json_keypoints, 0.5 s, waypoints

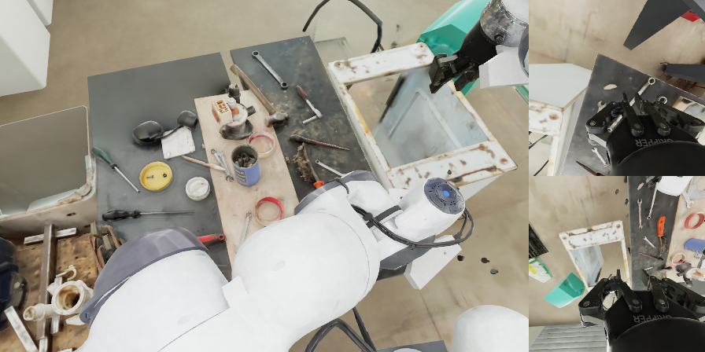R 541 -423 335, 17 -1 -99, 0 100 -1, 49. L 287 -295 27, -2 2 -100, -50 87 2, 23. Camera 117 8 843, 46 -6 -89, -12 -99 0
{"right": {"points": [520.2, -422.3, 453.1, 540.6, -457.5, 335.1, 541.0, -389.0, 334.7]}, "left": {"points": [288.6, -297.6, 147.0, 276.0, -276.7, 27.6, 297.4, -314.1, 26.6]}}

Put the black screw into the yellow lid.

{"right": {"points": [520.1, -422.5, 453.3, 540.5, -457.2, 335.3, 540.9, -389.4, 334.9]}, "left": {"points": [290.6, -305.0, 122.0, 279.6, -286.2, 2.1, 300.3, -323.9, 2.0]}}
